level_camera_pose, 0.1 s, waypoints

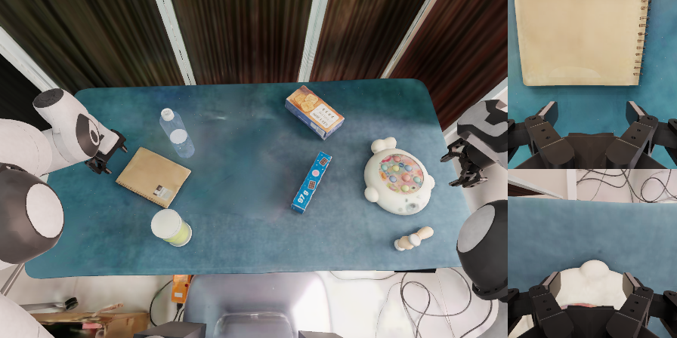R 589 782 338, -12 99 0, 5 0 -100, 72. L -487 829 408, 0 100 -1, -42 -1 -91, 80. Camera 869, -2 91 41, 100 2 0
R647695335488599500505500400072 L378707352500600499458499409080

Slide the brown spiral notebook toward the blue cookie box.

R647696335488599499506500400072 L377711356500600499458499409080
